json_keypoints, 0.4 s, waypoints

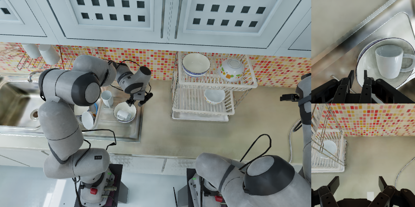R 348 -655 394, 48 -1 -88, -1 -100 0, 88. L 477 172 53, -5 31 -95, -80 55 22, 26. Camera -156 -5 1109, 52 1 -85, 5 -100 2
{"right": {"points": [290.4, -654.5, 498.7, 349.0, -601.2, 393.7, 347.6, -709.1, 393.5]}, "left": {"points": [483.1, 134.7, 167.2, 458.4, 184.5, 58.3, 495.6, 158.8, 48.0]}}

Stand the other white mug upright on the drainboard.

{"left": {"points": [487.2, 134.5, 160.3, 461.0, 184.6, 51.7, 500.2, 158.1, 40.9]}}
